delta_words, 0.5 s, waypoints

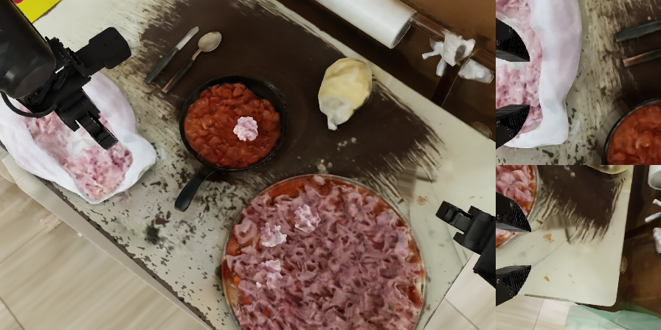R 345 775 218, 10 88 46, 90 11 -43, 41. L -275 836 405, 10 99 8, 63 0 -78, 53. Camera 913, 0 93 37, 100 0 0

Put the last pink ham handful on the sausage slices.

R open 1 L right 1 down 55 cw 2 tipleft 1 close 3
